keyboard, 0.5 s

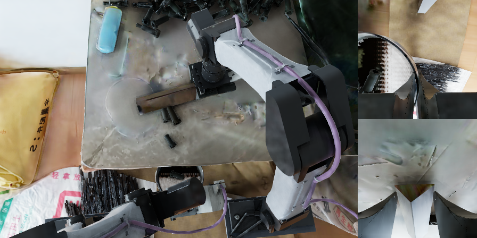R 55 683 257, 4 100 0, 26 -1 -97, 51. L 24 743 -49, 54 84 4, 18 -6 -98, 5. Camera 704, 0 97 24, 100 0 0

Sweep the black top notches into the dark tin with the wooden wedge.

R> d21 r1 s46 i1 l1 x41 L> x5
